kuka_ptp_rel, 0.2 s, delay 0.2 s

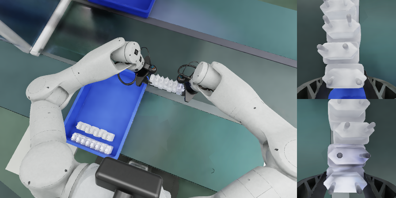R joints 12 -54 -28 -92 44 40 46, 459 -90 144, 9 18 -98, 100 -2 9, 38. L joints 32 -47 -28 -92 -5 40 -70, 459 79 143, 9 -40 -91, -100 -3 -9, 38. Camera 144 -17 934, 26 9 -96, 34 -94 0

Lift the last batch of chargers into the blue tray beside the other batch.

R: PTP_REL {A1 -3.72, A2 -4.17, A3 5.03, A4 -3.49, A5 5.60, A6 7.96, A7 -7.53}
R: GRIP(24.3)
L: PTP_REL {A1 4.85, A2 10.55, A3 -2.77, A4 -6.05, A5 -4.11, A6 -4.03, A7 1.30}
L: GRIP(23.5)
